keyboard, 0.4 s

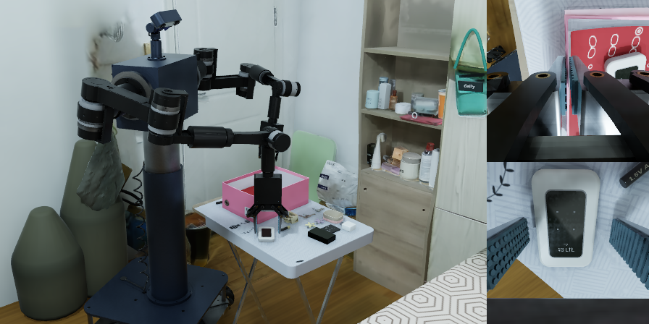R 84 845 1618, 1 100 0, 100 -1 -4, 73. L 93 776 2012, -12 99 -11, 67 0 -74, 3. Camera 869, 0 34 94, 100 0 0

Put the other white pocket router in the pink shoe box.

R> f6 x41 L> x3
